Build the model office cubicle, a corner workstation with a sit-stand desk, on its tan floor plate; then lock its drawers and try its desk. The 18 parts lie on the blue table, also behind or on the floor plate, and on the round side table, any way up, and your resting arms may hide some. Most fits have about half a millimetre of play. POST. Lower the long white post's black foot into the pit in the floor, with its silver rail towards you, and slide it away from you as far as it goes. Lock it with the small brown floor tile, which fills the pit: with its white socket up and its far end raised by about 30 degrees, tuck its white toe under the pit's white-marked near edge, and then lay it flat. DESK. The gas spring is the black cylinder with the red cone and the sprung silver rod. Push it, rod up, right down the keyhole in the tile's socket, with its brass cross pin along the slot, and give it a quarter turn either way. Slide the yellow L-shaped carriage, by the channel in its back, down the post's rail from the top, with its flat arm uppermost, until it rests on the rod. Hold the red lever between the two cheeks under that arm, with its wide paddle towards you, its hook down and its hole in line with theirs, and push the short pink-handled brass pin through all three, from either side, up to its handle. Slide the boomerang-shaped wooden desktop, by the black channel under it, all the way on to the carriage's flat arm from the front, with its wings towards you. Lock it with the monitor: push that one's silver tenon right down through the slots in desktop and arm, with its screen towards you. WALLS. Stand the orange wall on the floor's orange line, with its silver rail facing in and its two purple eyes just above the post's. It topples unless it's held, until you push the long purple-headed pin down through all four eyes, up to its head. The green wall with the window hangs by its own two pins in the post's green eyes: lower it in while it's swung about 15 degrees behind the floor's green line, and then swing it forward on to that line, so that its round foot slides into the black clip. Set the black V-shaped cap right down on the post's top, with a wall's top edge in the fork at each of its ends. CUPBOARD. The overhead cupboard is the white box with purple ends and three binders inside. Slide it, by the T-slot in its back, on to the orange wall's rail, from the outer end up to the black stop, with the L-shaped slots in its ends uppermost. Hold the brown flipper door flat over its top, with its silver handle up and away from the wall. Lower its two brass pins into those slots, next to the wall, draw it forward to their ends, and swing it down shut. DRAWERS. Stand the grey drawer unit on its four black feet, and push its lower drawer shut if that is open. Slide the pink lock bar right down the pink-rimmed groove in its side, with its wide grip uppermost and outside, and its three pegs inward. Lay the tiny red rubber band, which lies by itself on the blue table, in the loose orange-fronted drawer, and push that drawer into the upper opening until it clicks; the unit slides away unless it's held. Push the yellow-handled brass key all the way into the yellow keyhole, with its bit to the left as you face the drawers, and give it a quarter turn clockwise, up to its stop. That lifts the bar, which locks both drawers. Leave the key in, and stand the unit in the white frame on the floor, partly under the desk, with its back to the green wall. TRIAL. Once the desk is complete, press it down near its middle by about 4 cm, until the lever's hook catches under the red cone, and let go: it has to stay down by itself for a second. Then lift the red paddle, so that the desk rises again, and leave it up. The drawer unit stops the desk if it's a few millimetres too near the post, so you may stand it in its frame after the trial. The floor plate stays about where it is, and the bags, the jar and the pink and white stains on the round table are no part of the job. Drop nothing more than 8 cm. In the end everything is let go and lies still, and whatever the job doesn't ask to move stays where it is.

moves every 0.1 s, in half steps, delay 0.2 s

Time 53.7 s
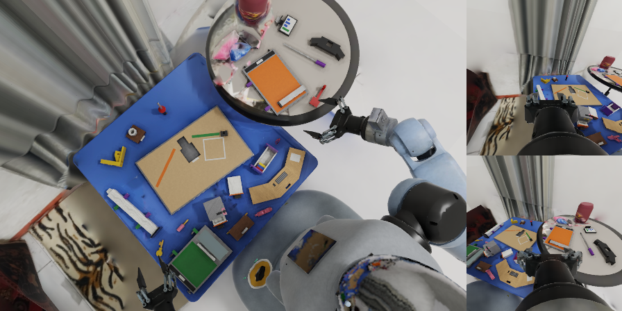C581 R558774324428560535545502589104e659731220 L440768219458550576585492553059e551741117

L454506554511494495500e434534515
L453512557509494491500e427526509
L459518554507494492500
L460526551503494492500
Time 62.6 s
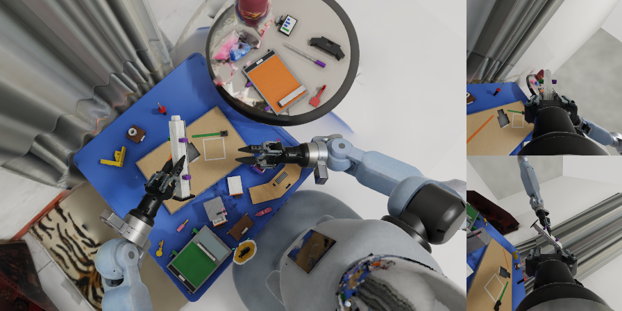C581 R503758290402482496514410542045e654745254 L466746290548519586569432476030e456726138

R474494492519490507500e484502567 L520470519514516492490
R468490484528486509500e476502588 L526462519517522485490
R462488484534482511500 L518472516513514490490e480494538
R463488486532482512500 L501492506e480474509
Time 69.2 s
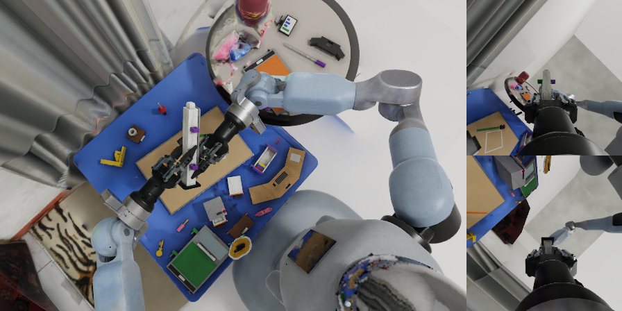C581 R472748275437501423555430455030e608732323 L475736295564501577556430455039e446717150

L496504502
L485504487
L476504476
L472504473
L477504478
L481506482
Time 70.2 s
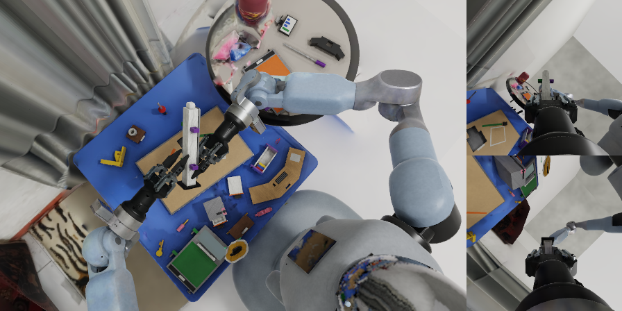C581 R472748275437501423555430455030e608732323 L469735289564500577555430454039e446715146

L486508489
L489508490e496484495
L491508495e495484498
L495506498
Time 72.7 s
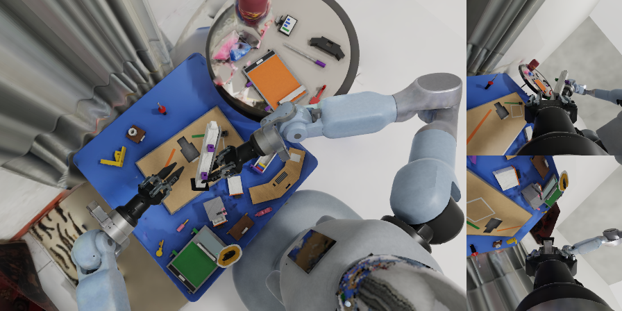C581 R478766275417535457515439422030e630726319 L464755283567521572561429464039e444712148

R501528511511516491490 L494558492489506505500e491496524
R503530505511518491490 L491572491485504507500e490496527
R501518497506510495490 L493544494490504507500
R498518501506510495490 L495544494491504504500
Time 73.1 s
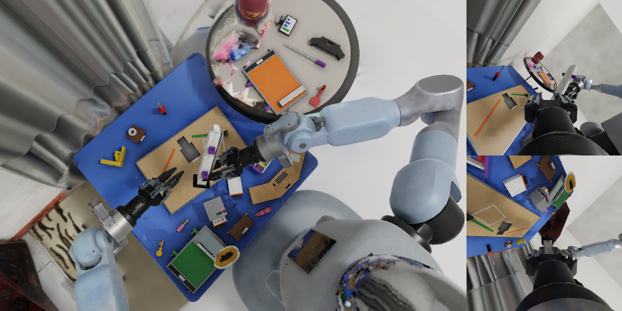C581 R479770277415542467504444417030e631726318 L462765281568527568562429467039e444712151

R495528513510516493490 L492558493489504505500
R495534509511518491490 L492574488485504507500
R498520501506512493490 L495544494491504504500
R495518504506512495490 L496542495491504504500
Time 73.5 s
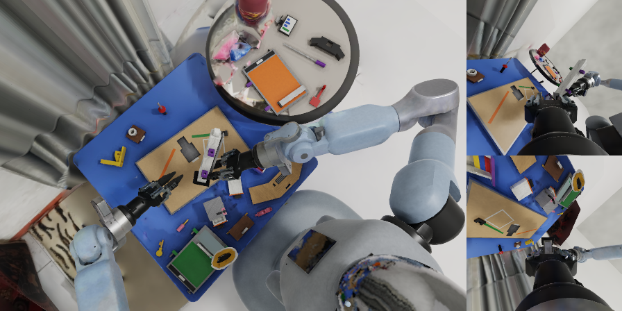C581 R479777280415549481490451414030e630730316 L460778279568537563565430471039e443713156

R494526516510516493490 L492558493487504506500
R492532512509518491490 L493572490485506507500
R494520505506512493490 L495546494491504504500e493496528
R493520508506512493490 L493544494491502504500e493496528
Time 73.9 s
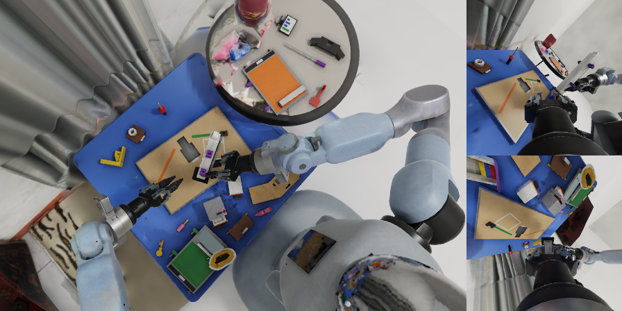C581 R478781282416554492480456412030e628734314 L459788278568544559567431474039e442714159

R491530519509518491490 L490560492485504507500
R489534518511520491490 L493574490484506508500
R493524508506512493490 L497544495491504504500
R490522511506512493490 L492544493487504506500
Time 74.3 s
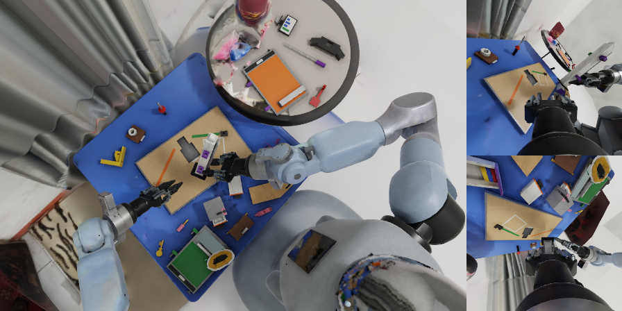C581 R476787286420560507466464413030e622741311 L457801275567553552570432479039e441715166

R488530523509518491490 L491560491483506510500
R484534523510520489490 L494570492481508511500
R479542532513526485490 L496542495489504505500
R473546537515530484490 L497510499
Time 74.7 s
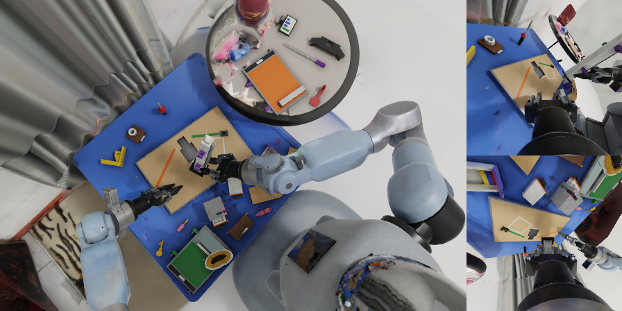C581 R475793289426564519454471416030e614747307 L455813273565562543574435483039e441716173

R470550536514530483490 Le495486509
R470550540514530483490 Le493484510
R468546541514530483490e412536442
R473540537512528483490e420526446 L504500500
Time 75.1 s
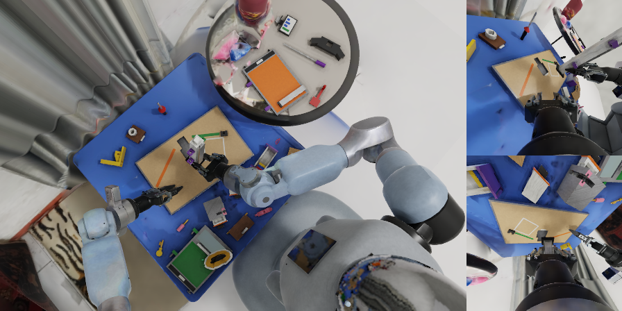C581 R470802296440569540434485426030e599756298 L454816273565564541574435484039e441716176

R479532527508520488490 L505500502
R488528521506512493490 L506500504
R494526516505508496490 L506498504e496488511
R496524511503506497490 L505498502e494486511
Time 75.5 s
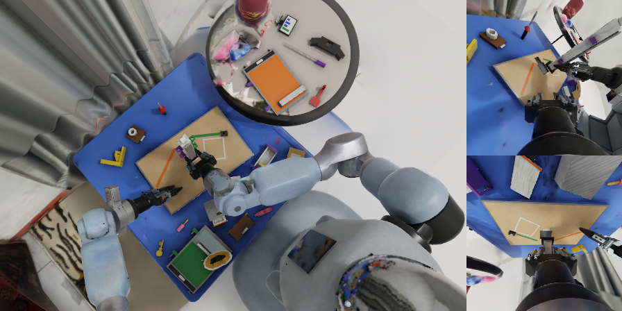C581 R465809301453571552423496436030e585761290 L454816272565565540575435485039e441715177

R497518508
R496512506 L505500502
R495510504504502498490 L506500504
R495510504 L506498504
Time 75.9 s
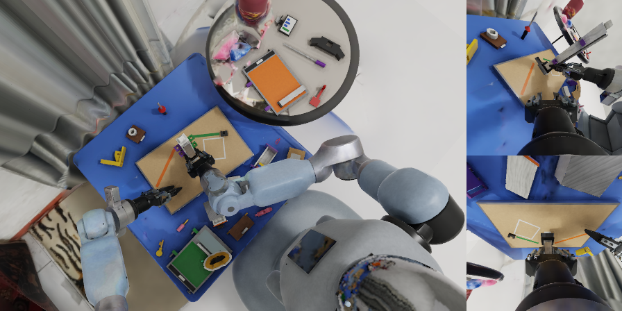C581 R464814303457572555420499440030e582761288 L454816272565565541575435485039e440713178

R496510502 L503498503
R498510505502502499490 L503498503e496488511
R497506503 L503498503e495486513
hold
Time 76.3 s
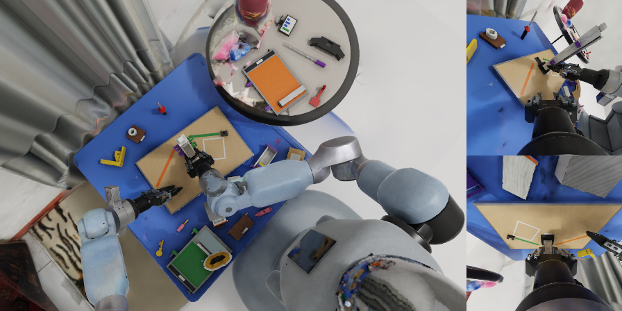C581 R464816304459572556419500441030e581762287 L454816273565564541574435484039e440713178

R497498503 L505502502
R496496502 L503500503
R498496501 L505500502
R498496501 L505500502
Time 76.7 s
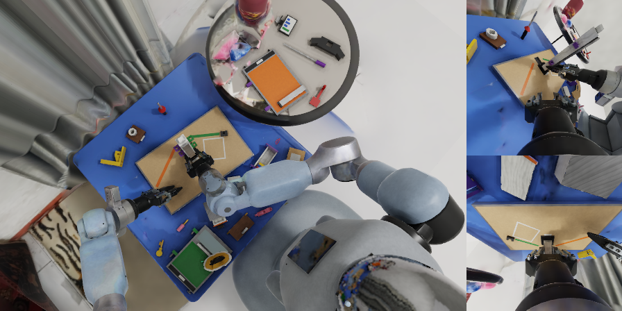C581 R463817304459572556419500441030e581762287 L454816272565565540575435484039e439711179

R498496501 L505498502
R498496501 L505498502
R498496501 L505500502
L505500502
L503498503
L503498503
L505500502
L505500502
R500502500500500500506 L505498502
R501504502 L503498503
R501508502 L505500502
R503510501 L505500502
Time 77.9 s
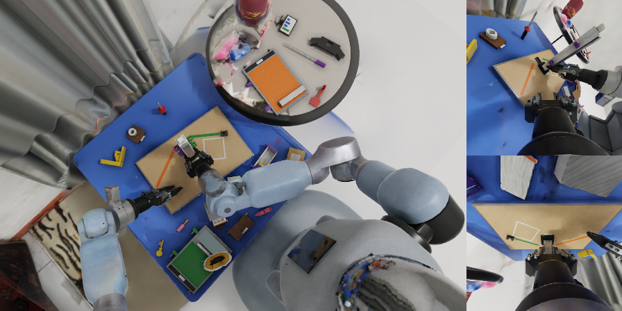C581 R463817304459571557419500441030e581762287 L454816273565565540575435484039e439711179

R503508501 L505498502
R502506499 L505498502
R502506499 L505500502
R502504499 L505498502
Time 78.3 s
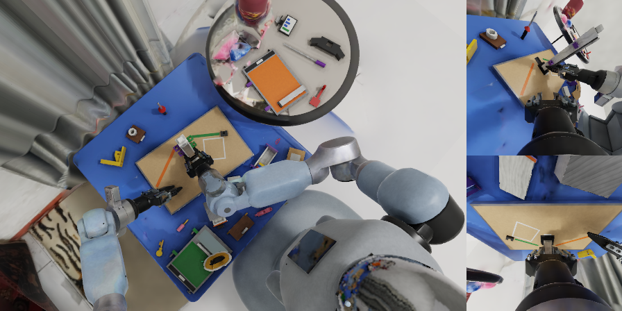C581 R463818304459571557419500441030e581762287 L454816273565565540575435484039e439711179

R503504501 L503498503
R502504499 L505500502
R502504499 L505500502
R503504501 L505498502
R503504501 L503498503
R502504499 L505500502
R502504499 L505500502
R503504501 L505498502
R503504501 L505498502
R504508500 L505500502
R504512500 L505498502
R504516500 L505498502
R504518500 L505500502
R504514500 L503500503
R504514500 L503498503
R504516498 L505498502
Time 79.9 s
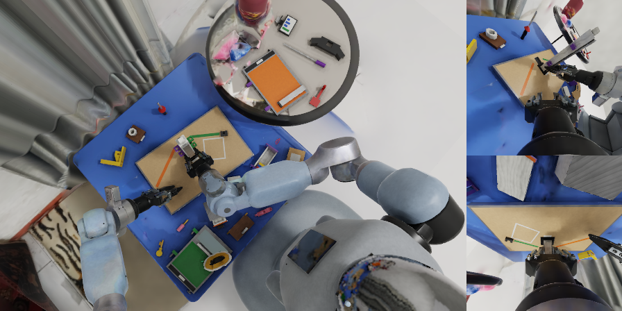C581 R463820304459571557419500441030e581762287 L454816273565565540575435484039e439711179

R504514498 L505498502
R504510498 L505498502
R502506499e500496509 L505498502
R502504499e500496509 L505498502
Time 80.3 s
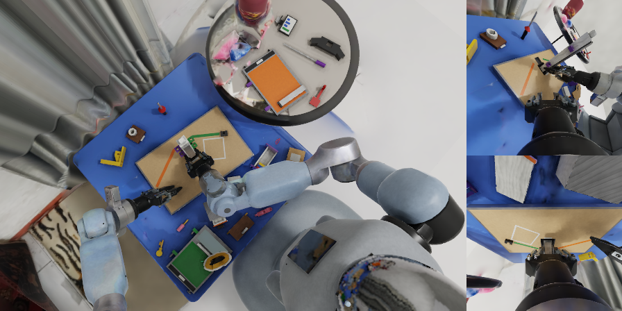C581 R463821304459571557419500441030e581762286 L454816273565565541575435484039e439711179

R503504503 L505498502
R503504503 L505498502
R503504503 L505498502
R503504503 L505500502
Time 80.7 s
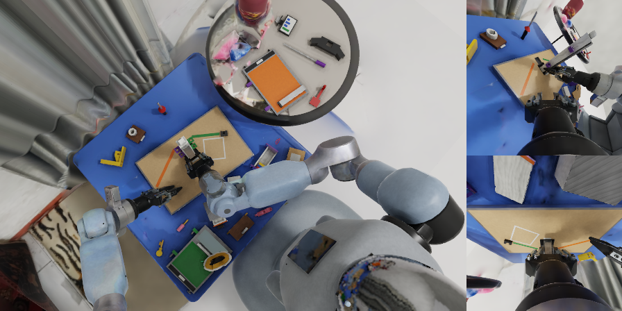C581 R463821304459571557419500441030e580761287 L454816273565565541575435484039e439711179

R503504501 L503500503
R503504501
R503504501
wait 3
R500502504
R497502508
R495502509
R495502509
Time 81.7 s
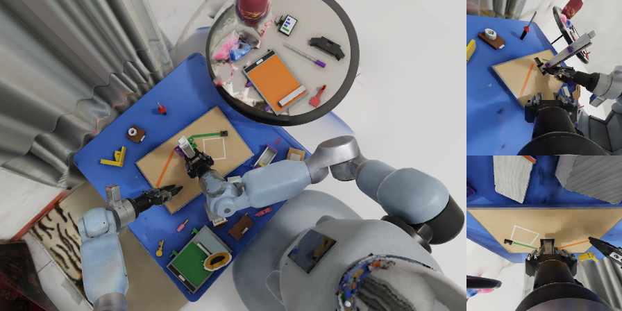C581 R463821304458571557419500441030e580761287 L454816273565564540574435484039e440711180

R497502508
R497502508
R497502503
hold
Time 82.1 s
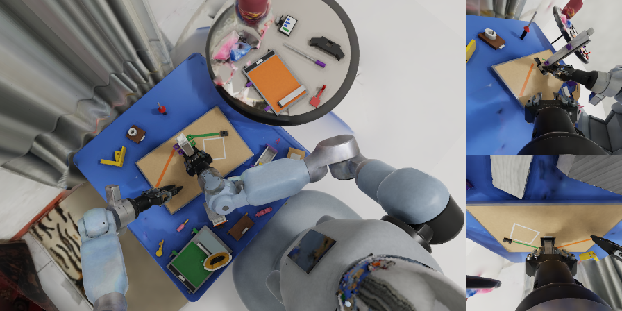C581 R462821306459571557419500441030e580761288 L454816273565564540574435484039e440711180

hold
hold
R496502506
R493502510
R492502510
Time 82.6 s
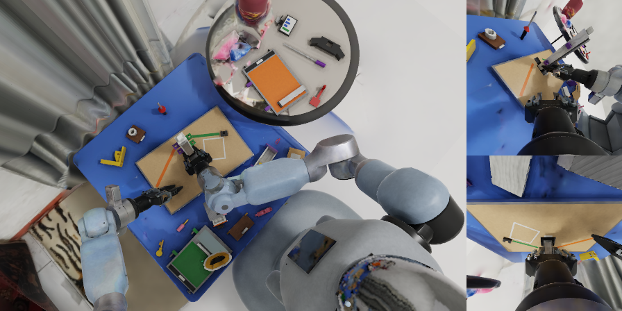C581 R461821306459571557419500441030e579761288 L454816273565564540574435484039e440711180

R493502510
R493502510
R493502510
R495502509e491490515
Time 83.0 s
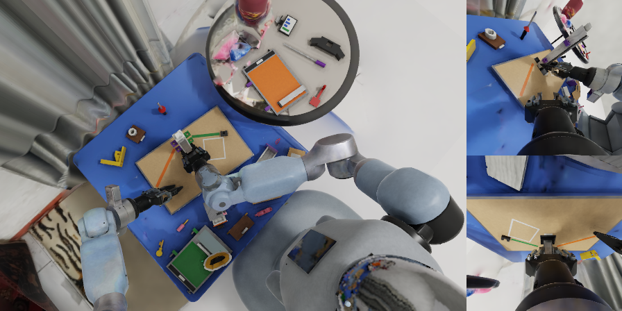C581 R460821308459571557419500441030e578760289 L454816273565564540574435484039e440711180

R497502503e493492514
hold
hold
hold
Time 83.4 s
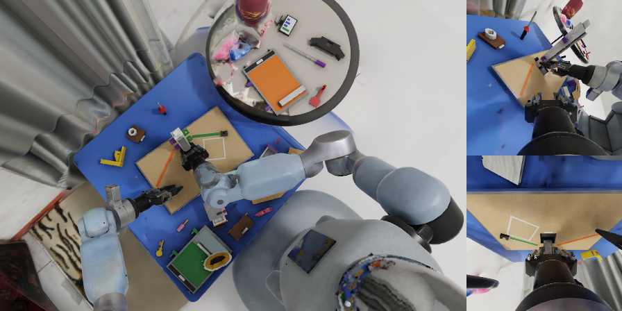C581 R459822310459571557419500441030e577759291 L454816273565564540574435484039e440711180

R496502506
R493502510
R492502512
R494502507
R495502509
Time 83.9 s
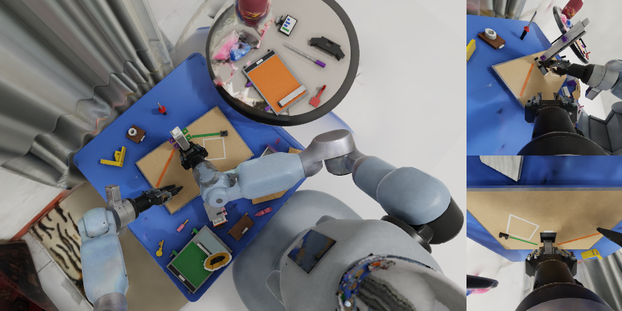C581 R458822311459571557419500441030e576759291 L454816273565564540574435484039e440711180

R495500509
R493502510e490488518
R493502510e489486518
R495500509
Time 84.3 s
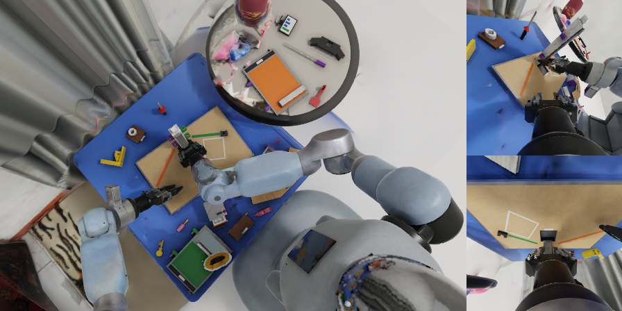C581 R457822313459571557419500441030e575758292 L454816273565564540574435484039e440711180

hold
hold
hold
R500500500500500500514
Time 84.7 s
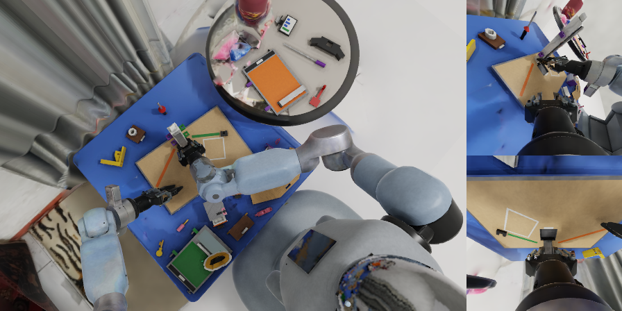C581 R456822314459571557419500441030e574757294 L454816273565564540574435484039e440711180

R500500500500500500509
R500500500500500500506
hold
hold
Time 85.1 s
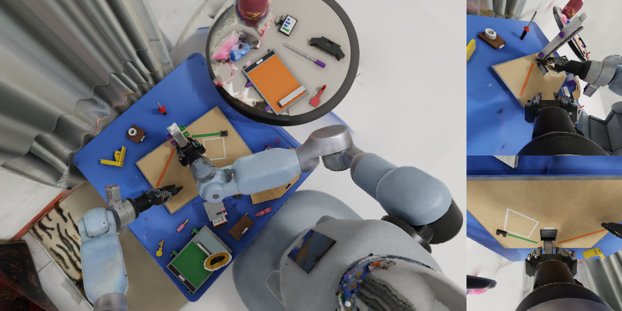C581 R456822314459571557419500441039e574757294 L454816273565564540574435484039e439711180

hold
R507486490 L494500505509508509506
R514474478 L488500512520514519506
R517468470 L486498517526516523500
R518468467 L485496516526518523500
R521462464 L483496515524518524500
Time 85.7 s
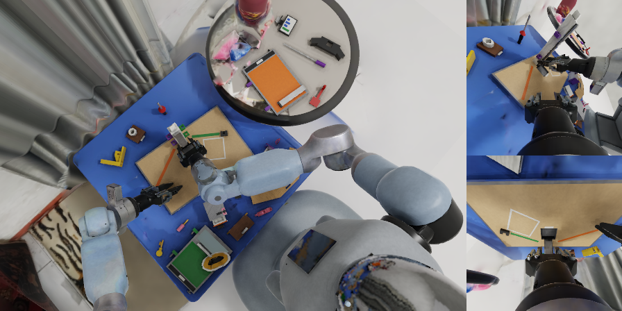C581 R458818312459571557419500442039e575757294 L453816275562566542578444473044e439711179

R524456461 L483496516524518524500
R530446473 L484498514521516521500
R535440490 L486498513518514520500
R529448500 L487498510514512516500
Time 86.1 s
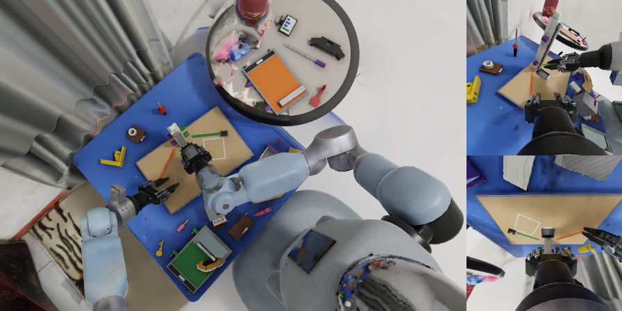C581 R463811306459571557419501442039e578757294 L450816278556568546581464455044e439710178

R524456520 L489496509514512516500e500504491
R527458540 L485498511515512519500e501504488
R527460549 L491496513514510516500
R522458547 L492498510514512516500
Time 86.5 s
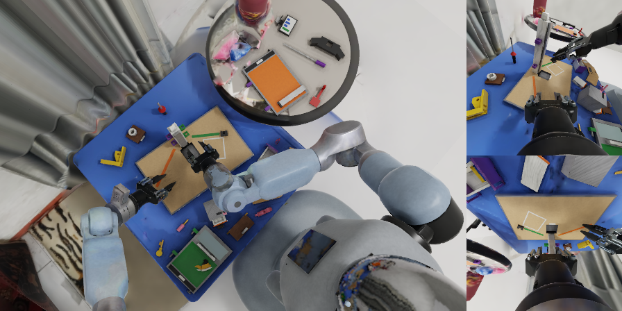C581 R469801308459572556419500441039e583756298 L447816280552571549580480444044e439709177

R524460553e533492515 L490498511515514517500
R521462554e531496510 L490498511512512517500
R523464546 L488496512513512518500
R527462549 L488496512515514519500
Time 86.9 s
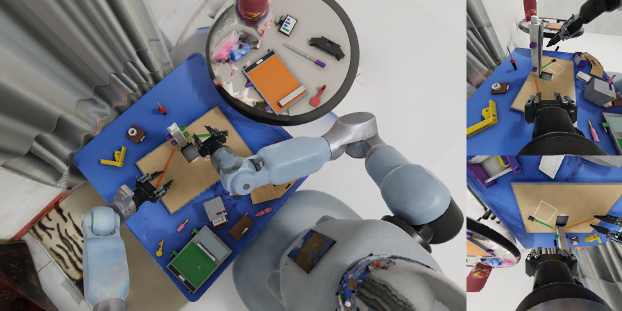C581 R474794319459571557419501441039e590754303 L445817282547572551576495436044e439709176

R524460548 L489496509512514517500
R510474526 L485498511514514520500
R501490506 L482496517516518526500
L486496517516520526500
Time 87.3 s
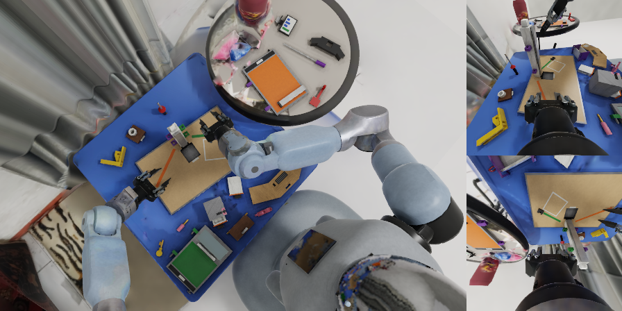C581 R479788328459572557419500442039e595751306 L442817285543573554569512429044e438708176

Re501508488 L484496518517520527500e501504497
Re501510488 L487498519517522527500e503506497
L489496520516520526500
L484498518514520526500
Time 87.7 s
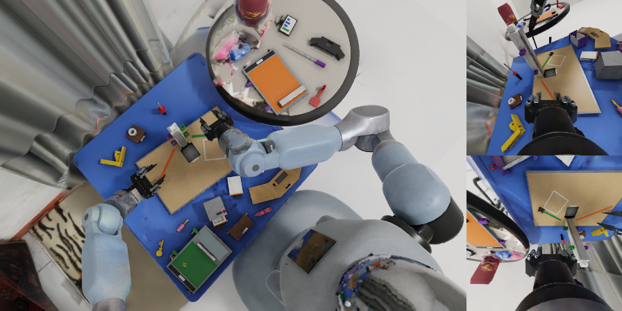C581 R479787328459571557419500441039e596751306 L439817288536574556553533422044e438708177

L489496518514520526500
L485496520513520529500
L487496519513522529500
L489494520513522527500
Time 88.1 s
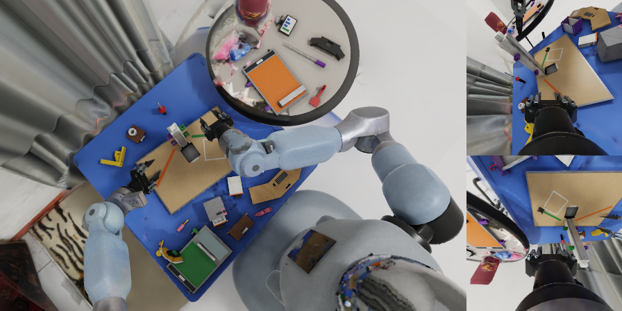C581 R479787328459571557419500441039e596752306 L435817292529575559533550420044e438707177

L489496518511522528500
L487496519511522528500
L488496521511522528500e502504504
L487498519509520529500e501504502
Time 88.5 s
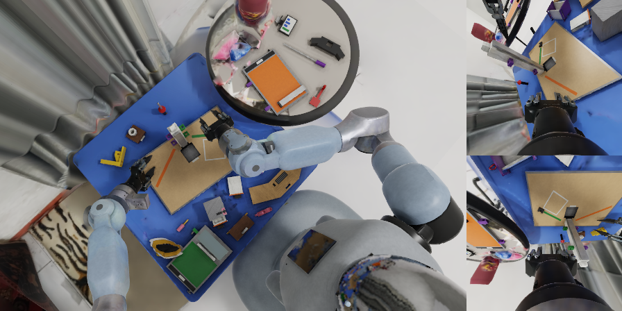C581 R479787328459571557419500441039e596752305 L431817295522576562509562422044e438706179

L487496519509520529500
L489498518509522529500
L487496519509520529500
L484498518507520530500
